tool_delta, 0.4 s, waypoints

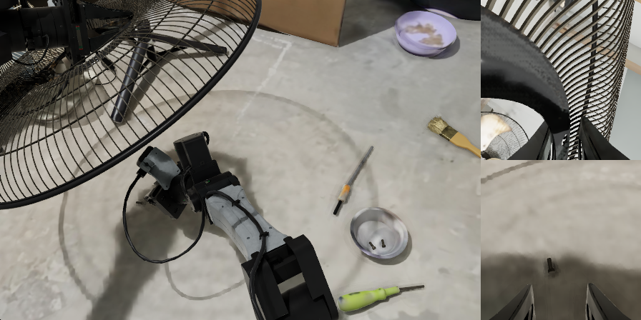R -181 816 491, -71 63 32, 43 2 90, 37. L -178 442 568, 87 23 43, 0 -88 48, 20. Camera 879, 0 82 57, 100 0 0

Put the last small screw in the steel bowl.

R482491555500500500501 L500500500500500500480
